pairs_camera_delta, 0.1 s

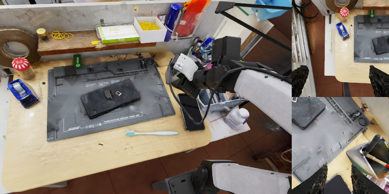R 114 -57 573, -51 -4 86, 49 -83 25, 38. L -362 -22 233, -27 0 96, 95 -16 26, 94. Camera 565, 13 -49 -86

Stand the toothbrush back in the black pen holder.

R: position x=-11 y=+37 z=-14 rotation rx=-6.2 ry=+10.3 rz=-10.2 grip=+1 | L: position x=+0 y=+0 z=+0
